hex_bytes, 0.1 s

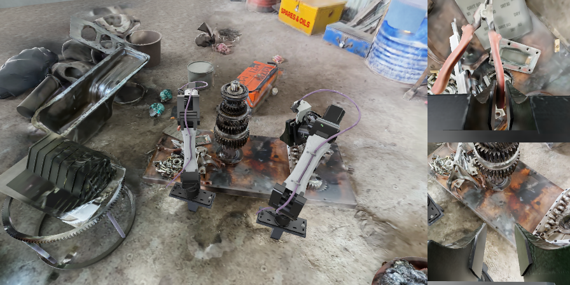R 294 649 676, -46 46 76, 85 0 52, 41. L -124 924 1072, -20 91 37, 85 -2 52, 13. Camera 1095, 1 72 70, 100 -1 0

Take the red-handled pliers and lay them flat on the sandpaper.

80080080080080080085383084B88F85885D77EFFF
